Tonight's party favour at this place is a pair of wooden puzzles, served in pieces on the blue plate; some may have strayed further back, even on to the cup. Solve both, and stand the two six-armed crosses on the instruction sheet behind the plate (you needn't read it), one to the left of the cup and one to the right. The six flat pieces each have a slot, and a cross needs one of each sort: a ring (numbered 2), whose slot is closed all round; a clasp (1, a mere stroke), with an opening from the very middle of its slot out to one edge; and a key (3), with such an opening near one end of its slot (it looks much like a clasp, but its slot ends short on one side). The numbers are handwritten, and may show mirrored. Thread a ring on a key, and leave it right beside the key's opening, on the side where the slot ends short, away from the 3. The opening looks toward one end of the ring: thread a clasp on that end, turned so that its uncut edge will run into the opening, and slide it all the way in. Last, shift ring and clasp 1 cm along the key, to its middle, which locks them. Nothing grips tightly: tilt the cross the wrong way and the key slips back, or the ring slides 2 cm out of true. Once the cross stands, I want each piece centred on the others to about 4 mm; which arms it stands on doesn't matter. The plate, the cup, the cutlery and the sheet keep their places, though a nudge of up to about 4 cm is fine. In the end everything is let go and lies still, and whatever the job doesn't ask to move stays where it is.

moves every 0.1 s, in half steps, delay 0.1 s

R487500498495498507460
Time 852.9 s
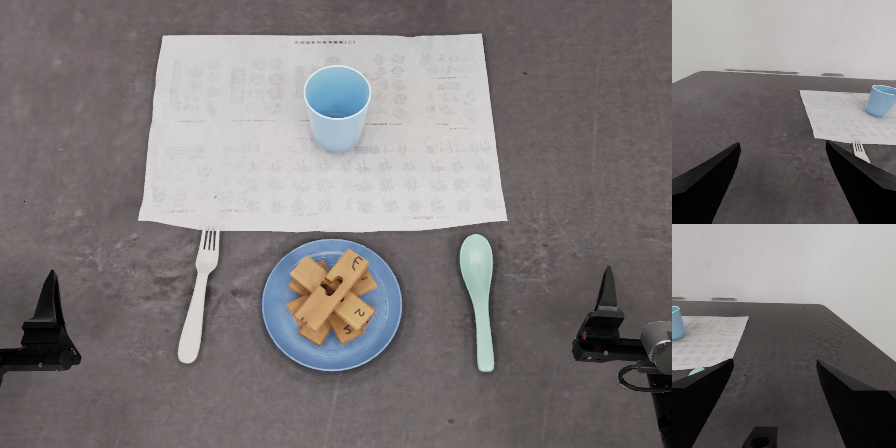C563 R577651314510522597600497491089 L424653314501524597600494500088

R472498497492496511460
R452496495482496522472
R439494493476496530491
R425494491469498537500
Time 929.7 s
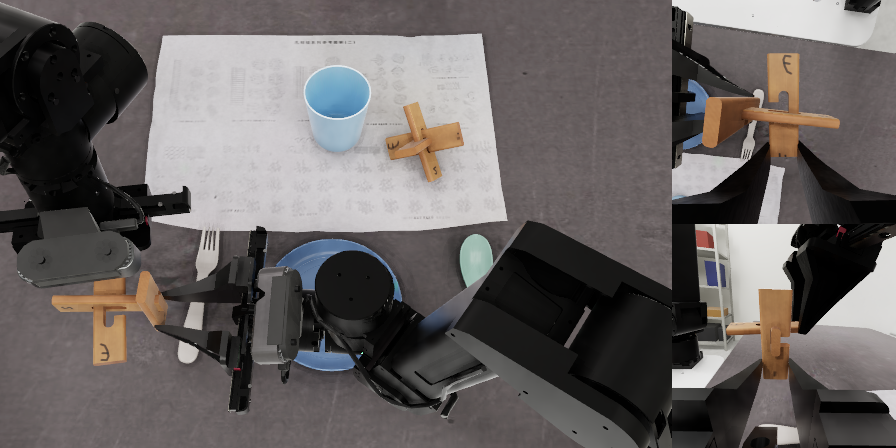C563 R460655307400502508508494600028 L451647314501599484401499486027

R498506499
R500506500
R500504500
hold
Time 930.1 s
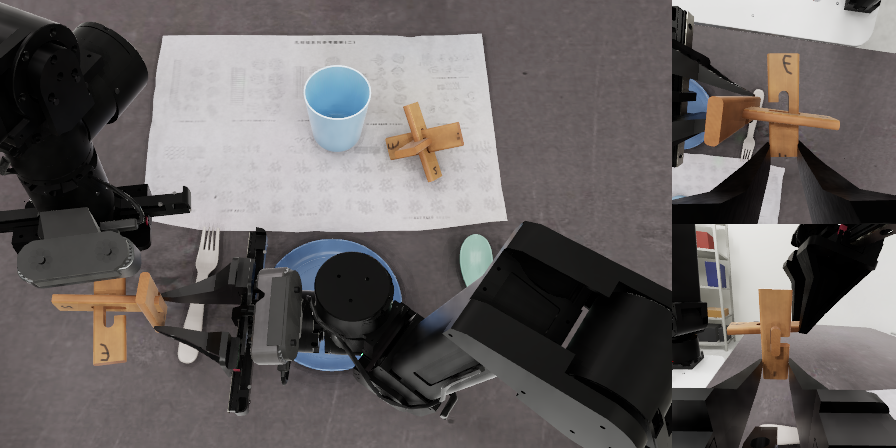C563 R460655307400502508508495600028 L451647314501599484401499487027

hold
hold
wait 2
R492498504501478496490
R481492509502456494490
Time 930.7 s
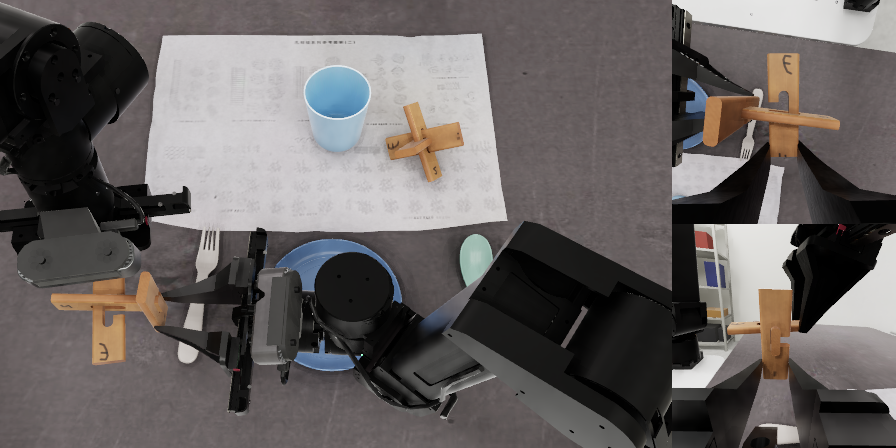C563 R459655307400503504504495600028 L450647314501599485401499487027

R480498503500464493490
R483502493501484496490
R485500490501494498490
R487500493
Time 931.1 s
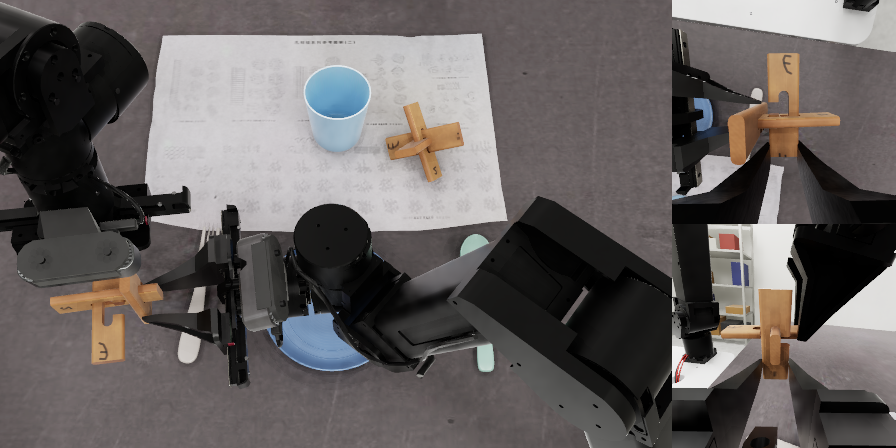C563 R456654308401506490490495599028 L450647314500599485401498487027

R492500497501506498490
R496500495501514498490
R496498499502496501490
R495496504501472506490
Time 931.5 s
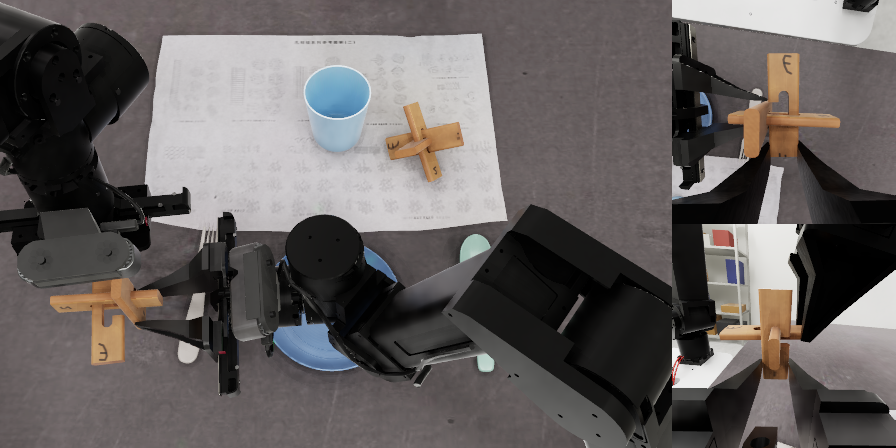C563 R455655307400506493492495600028 L450647314500599484401498487027

R498498499500490500490
R503498492501522496490
R498496496501506498490
R495496504502476504490
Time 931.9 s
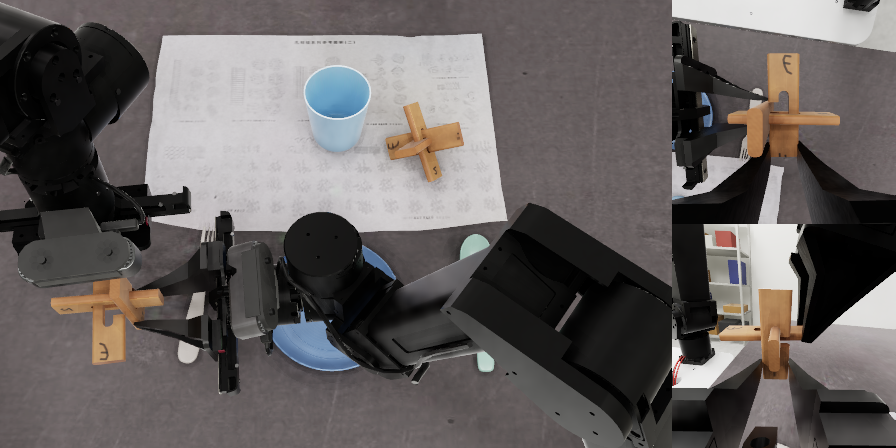C563 R454655307400506493492495600028 L450647314500599484401498487027

R497500500500486503490
R499500494500514500490
R495496497501512498490
R494496501501498498490
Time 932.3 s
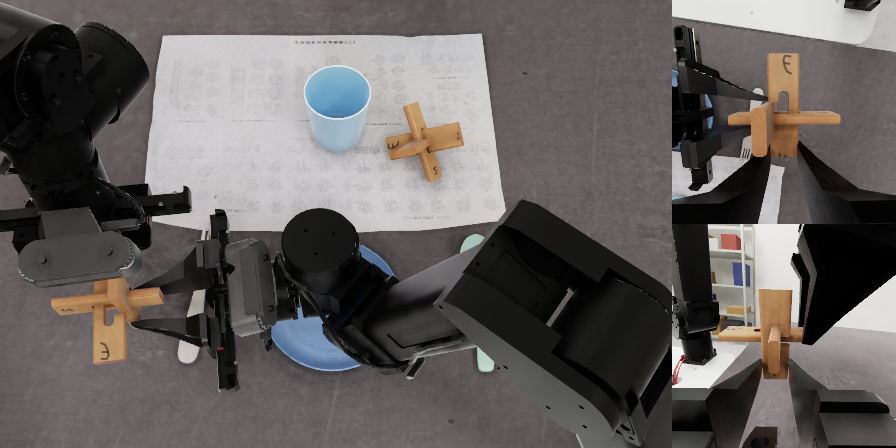C563 R454655307401505491491495599028 L450647314500599484401498487027

R497498500500494500490
hold
hold
hold
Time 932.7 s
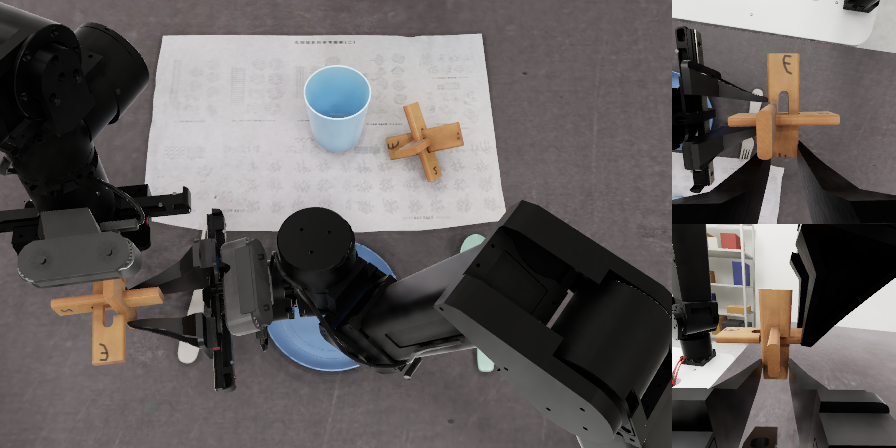C563 R454655308401505490489495599028 L450647314501599484401498487027

hold
R494498498
R488498496499502502490
R485500497
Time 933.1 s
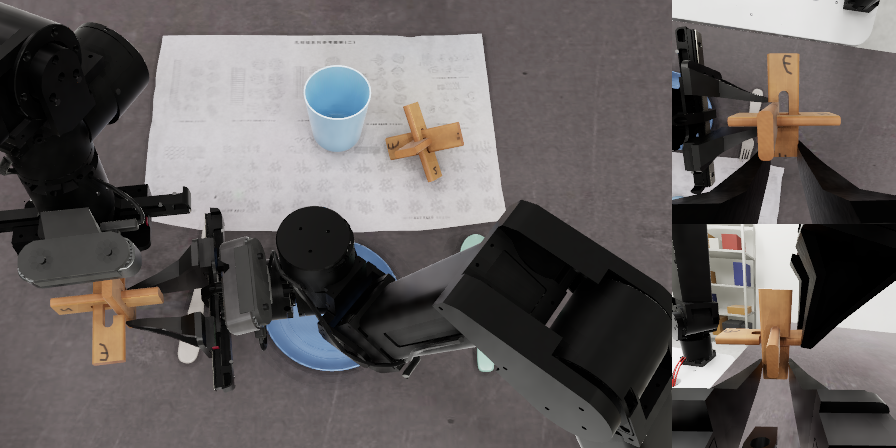C563 R453655307401505489489495599028 L450647314501599485401498487027

R484498498
R490498500
R493500500
R497500498
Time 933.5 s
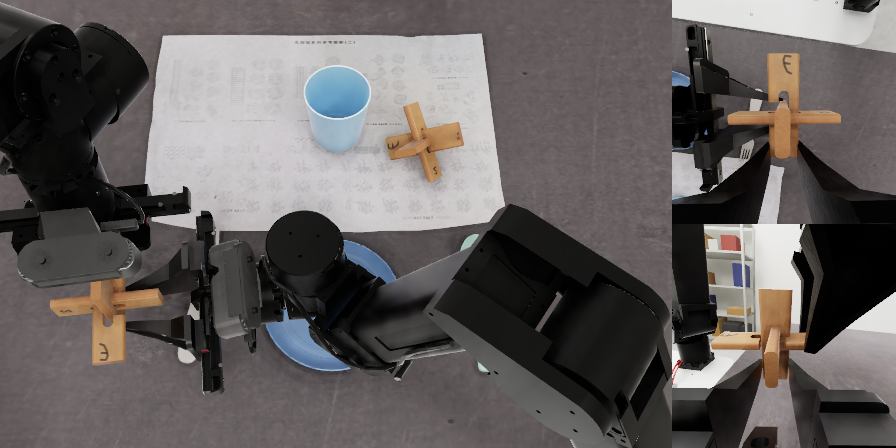C563 R451654307401505489489495599028 L450647314501599485401498487027

R497500493
R500500490
R501500488
R504498488
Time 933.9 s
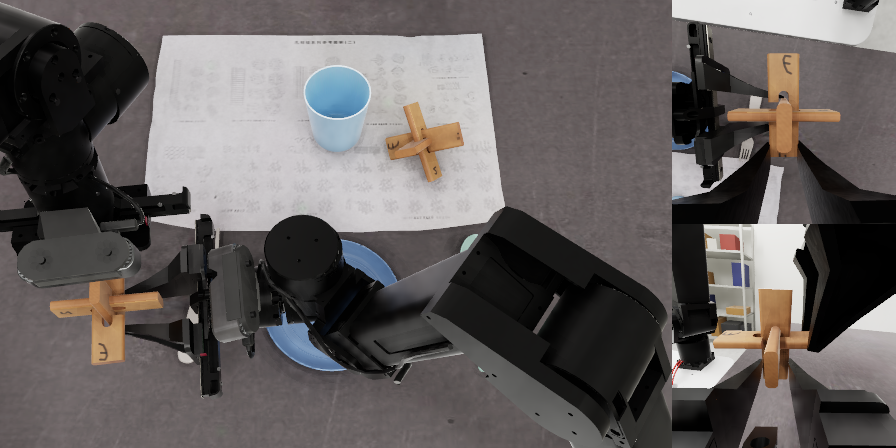C563 R451655306401505490490495599028 L450647314500599485401498487027

R504498488
R503498492
R501498496
R502498497
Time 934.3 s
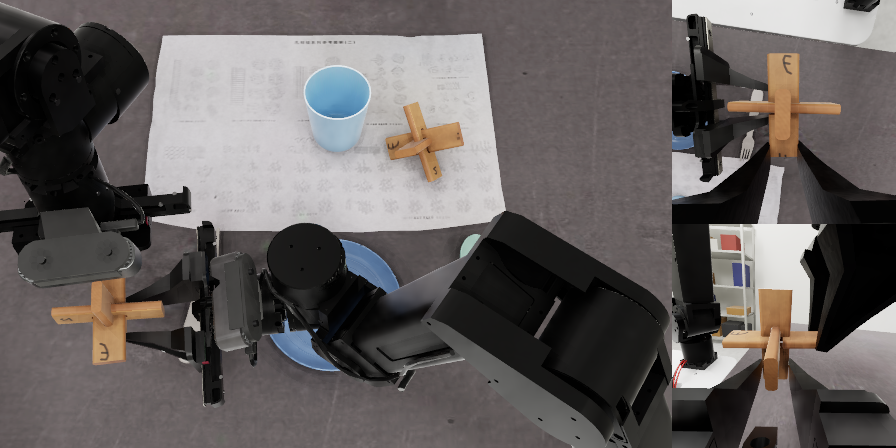C563 R451655305401505490490495599028 L450647314501599485401499487027

R501496498
R500498497
hold
hold
hold
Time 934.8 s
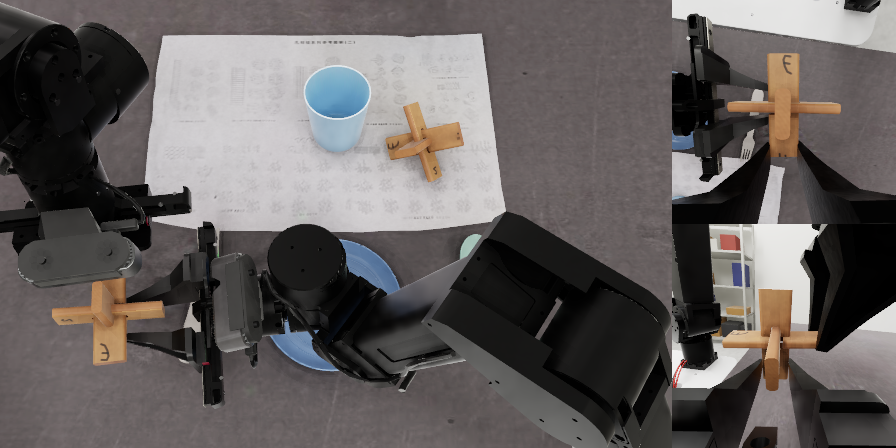C563 R451655304401505490490495599028 L450647314501599484401499487027

hold
hold
R500498500500498500514
R500498500500498500513
R501498498502498501510
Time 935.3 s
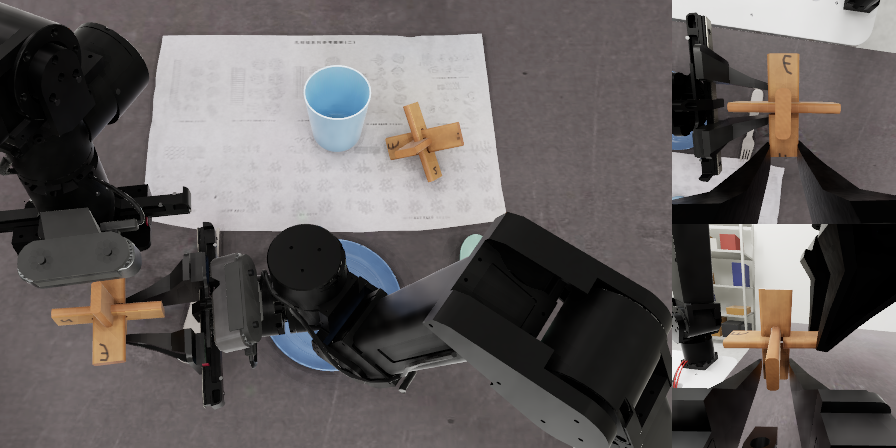C563 R451655304401505490489496599038 L450647314500599485401498487027

hold
hold
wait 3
R527498504
R551498507
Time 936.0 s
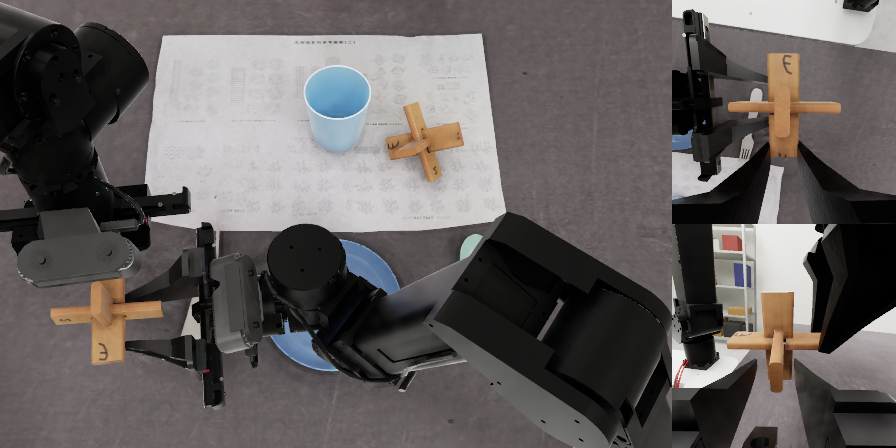C563 R453655304401505489489495599039 L450647314500599485401498487027

R588488514500520497500
R613480514498536496500
R618466518497550498540
R614460523497554498540
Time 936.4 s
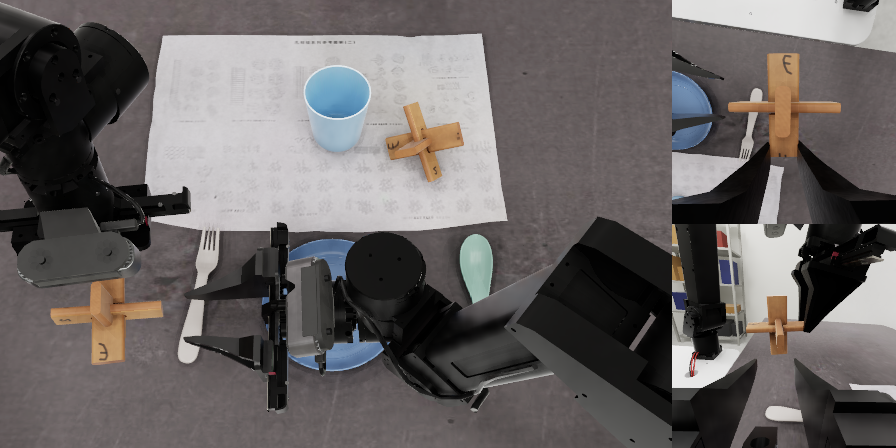C563 R474651305401507508508496600053 L450647314500599485401498487027

R607460522495554497534 L506500512503504502490
R601470520493552495516 L511500525509508509490
R598484518492550494506 L520502544514514518490
R600490518492548494500 L524502559519518526490
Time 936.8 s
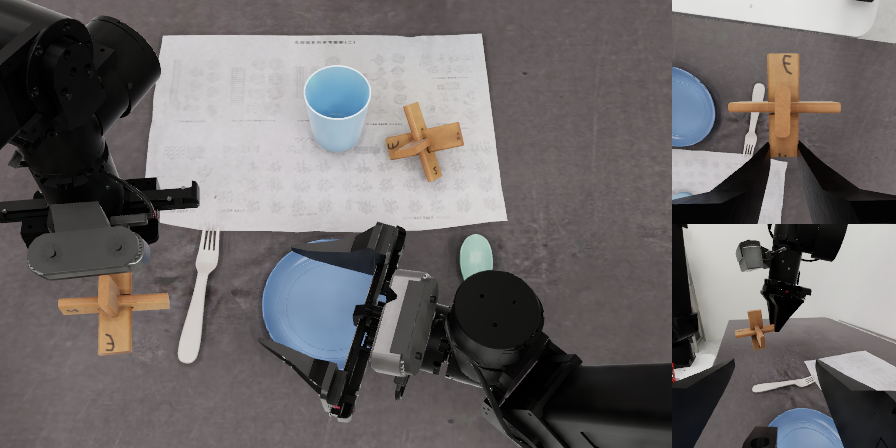C563 R494643307408508539539497592087 L453647319496599489400495491027

R599496517492546494500 L532502579528522533490
R594502516492544494500 L536502590535526537490
R593508515489542495500 L539504597538528537490
R594510513491542496500 L539506600539528538490
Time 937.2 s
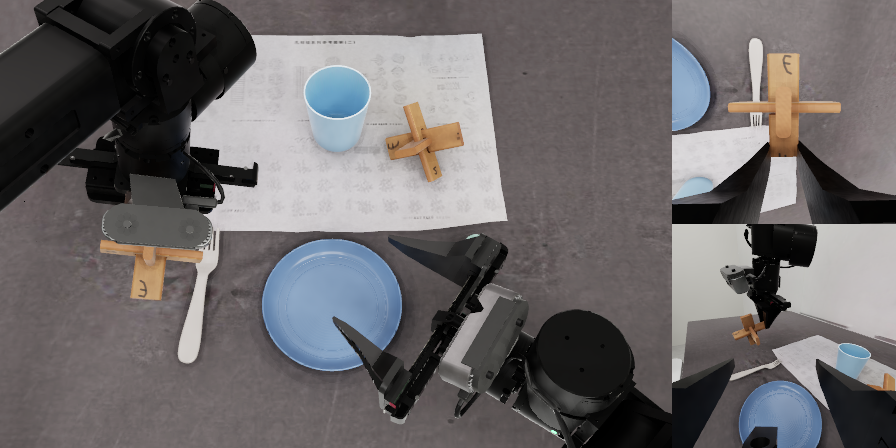C563 R512640309423511563563498578087 L462648334476597511403476505027

R594512513492542494500 L538510601542528535490
R595514511492542494500 L540512602544530534490
R602514512489546495500 L543518602547530531490
R610518512489548495500 L542524603548530529490
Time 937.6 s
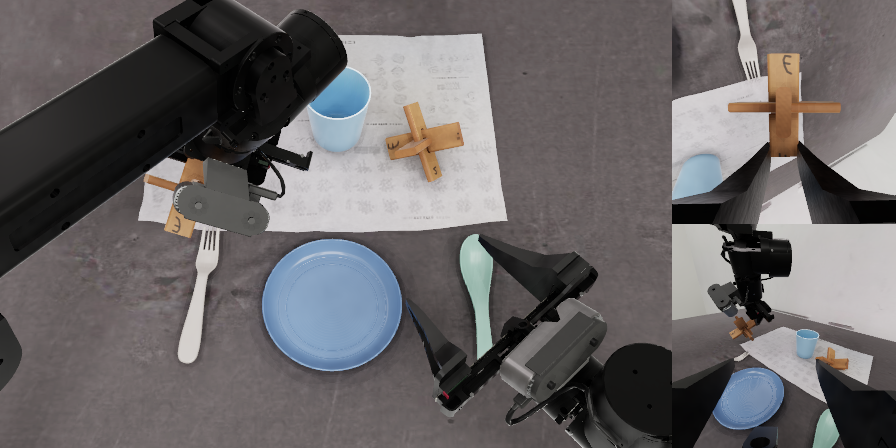C563 R530640311443513581582499558087 L471651352463584541412455513027

R624522512489554495500 L532532582538524522490
R632522511489558495500 L523534563528516515490
R636526509488560496500 L514532539516508509490
R635522508490558497500 L507530525508504506490
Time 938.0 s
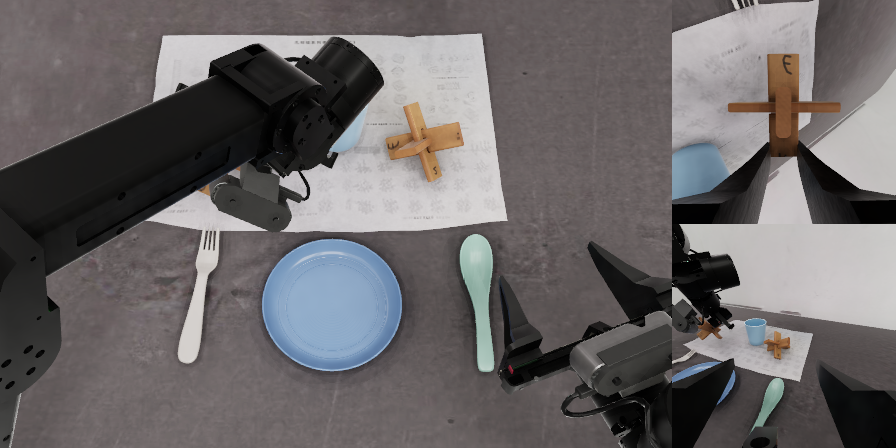C563 R555642313477518596597498524087 L476659363463572558417446514027

R614518505492548497500 L501516513505500506490
R589512502496536499500 L497504508504500505490
R560508501498526499500 L495498507504500505490
R545506503498520499500 L495498507504500505490
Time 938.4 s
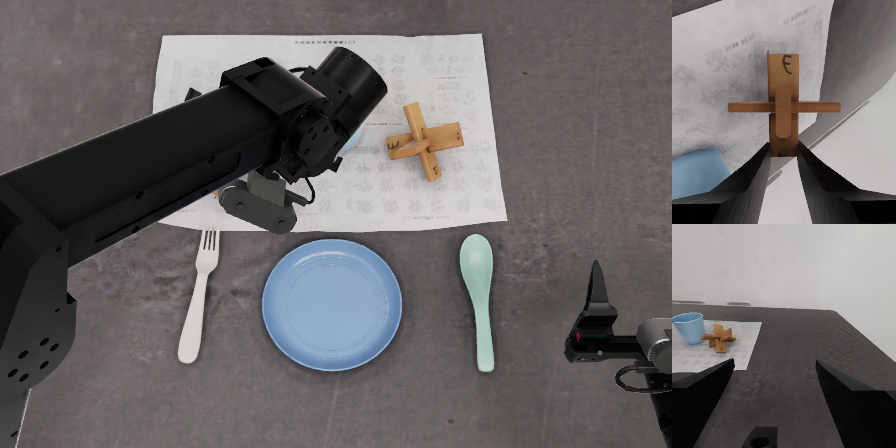C563 R574645314505522597600498495087 L477661364463572559417445515027

R526502501498510499500 L495496507504500505490
R510494500 L494496505504500505490
R497494500 L495498504
R500494500
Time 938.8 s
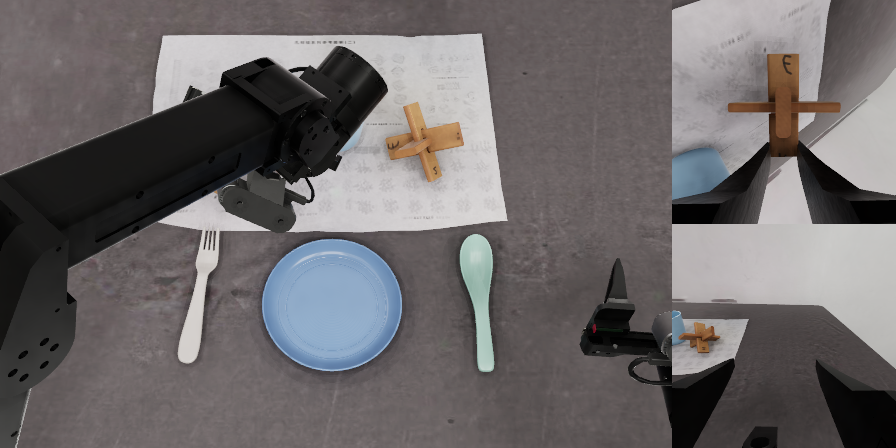C563 R577646314510524597600497491087 L476661365462571560418444514027

R500494500
R500492500
R502494501
R503496500
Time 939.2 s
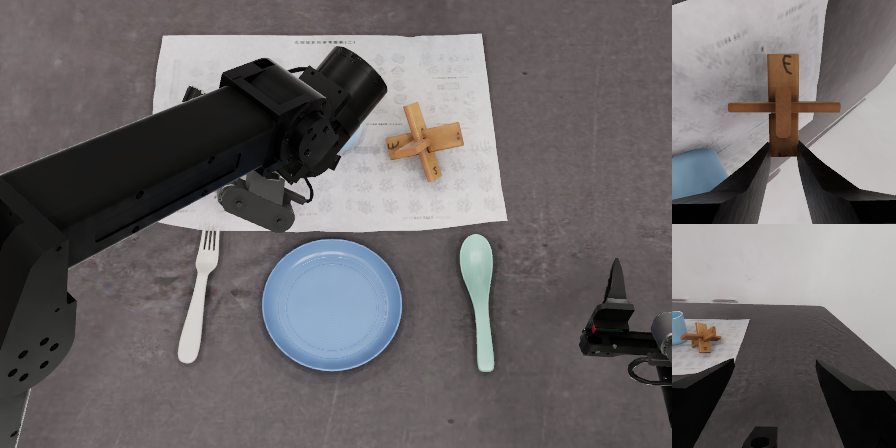C563 R577646314509523597600497491087 L476661365462570560419443514027

hold
hold
hold
hold
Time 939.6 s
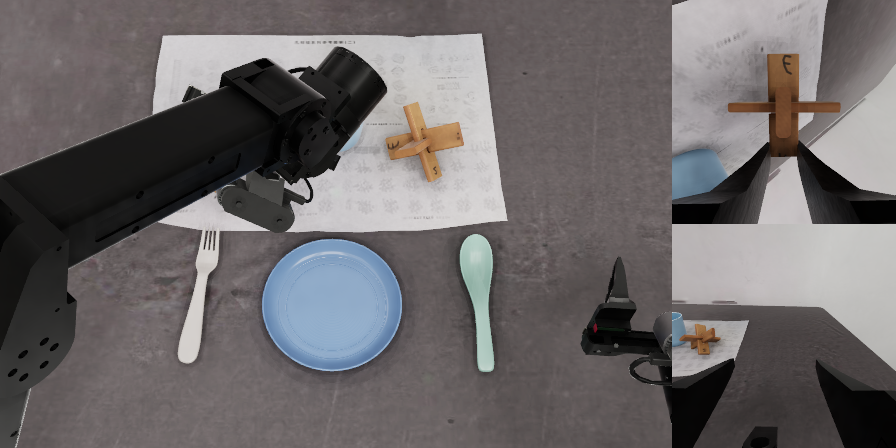C563 R577645314510522597600497491087 L476661365461570560419443514027

L502508501
L502514501
L500516500
L500512500497500500490
L502508501
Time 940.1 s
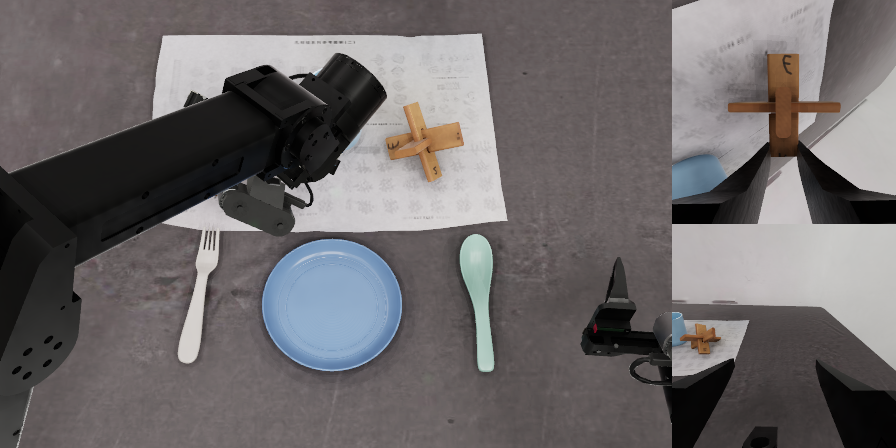C563 R577646314509523597600497491087 L476663365461570560419443514027

L501506498
hold
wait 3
L501500498500500500516
L503500500500500500516
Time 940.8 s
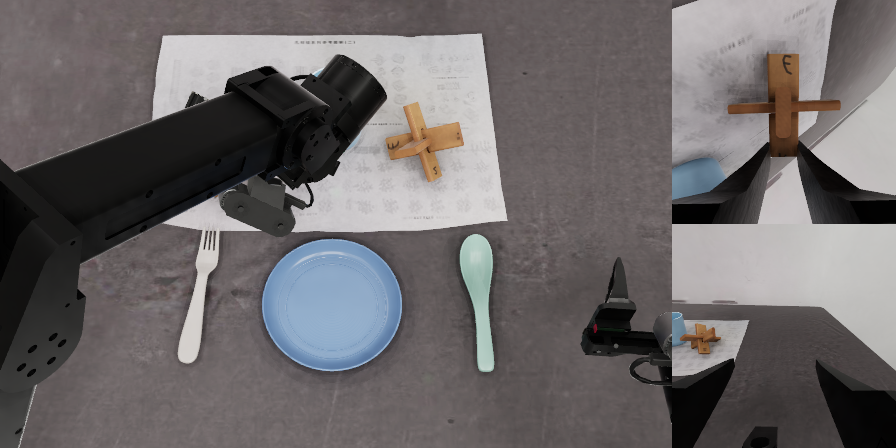C563 R577646314510523597600497491087 L476664365461570559419443514029

L503500500500500500512
hold
hold
hold
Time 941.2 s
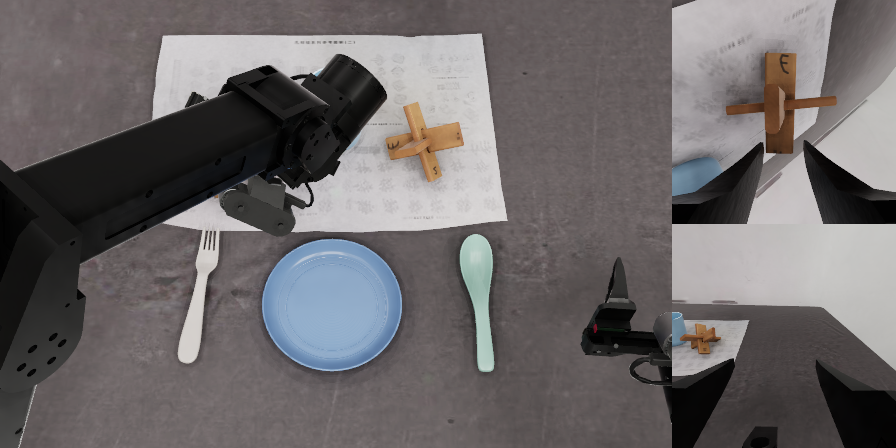C563 R577646314510523597600497491087 L476664365461570559419443514041

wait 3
L502494494
L505490489
L512476479
L520460472
L516450474
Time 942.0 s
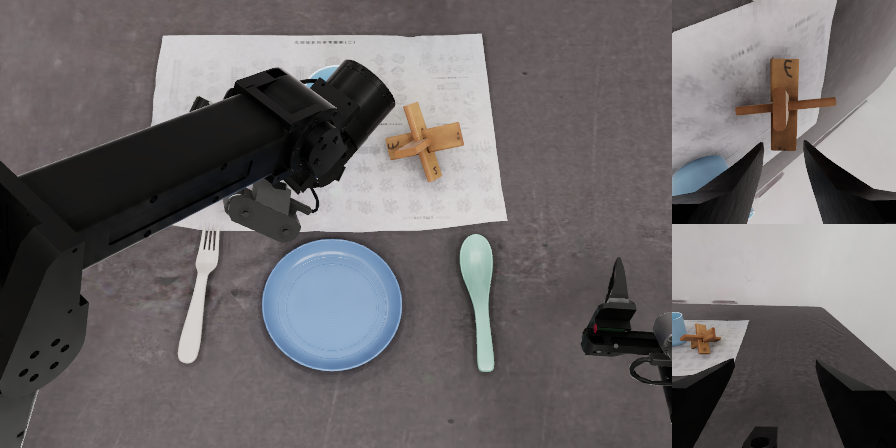C563 R577646314510523597600497491087 L479661362461570559419443515041

L510452480
L509438477
L514420470
L513422468500498500540
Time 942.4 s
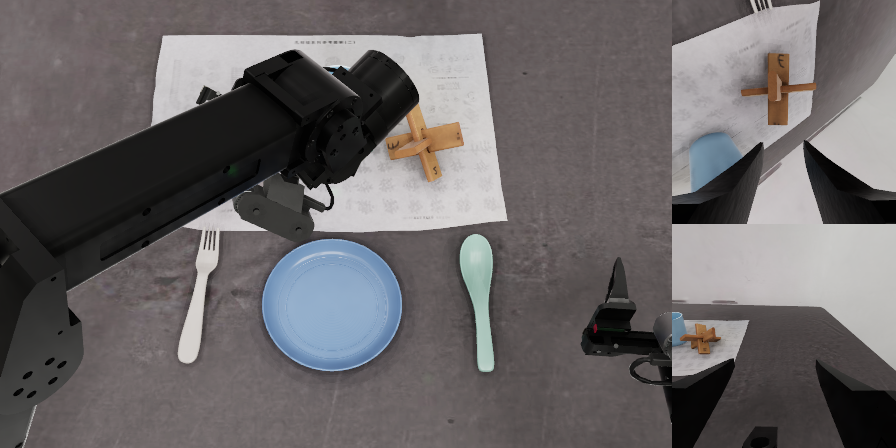C563 R577646314510523597600497491087 L482650357461570560419443514041

L509434470500498500540
L503454478499498502532
L502466484499500502513
L499484492
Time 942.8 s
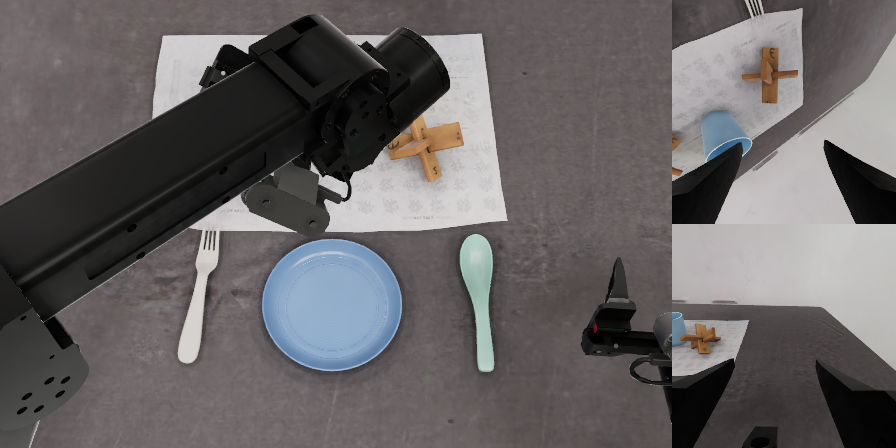C563 R577646314510523597600497491087 L485639353462570560418444514087

L496496495
hold
hold
hold
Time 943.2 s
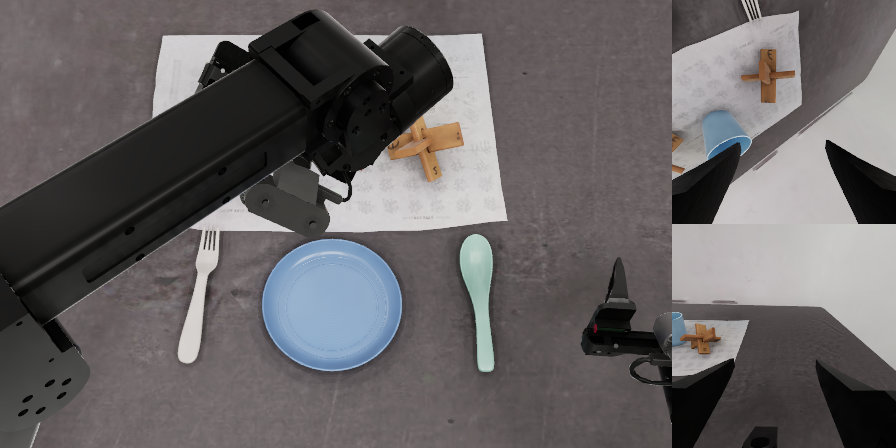C563 R577646314510523597600497491087 L485639353461570560419443514087

hold
hold
hold
hold
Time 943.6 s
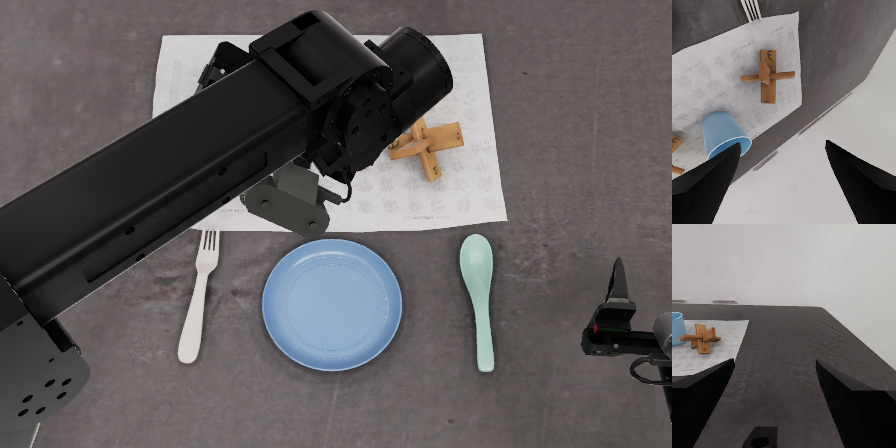C563 R577646314510523597600497491087 L485639353461570559419443514087

hold
hold
hold
hold
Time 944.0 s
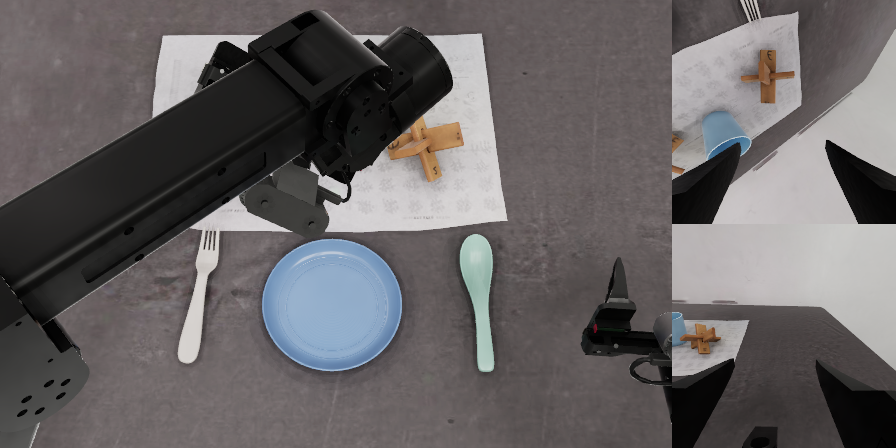C563 R577646314510523597600497491087 L484639352461570560419443514087

hold
hold
hold
hold
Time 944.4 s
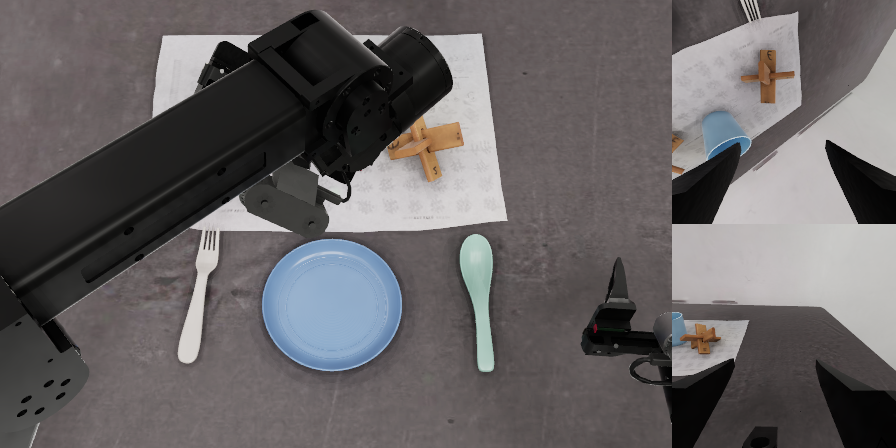C563 R577646314510523597600497491087 L484639352461570560419443514087

done
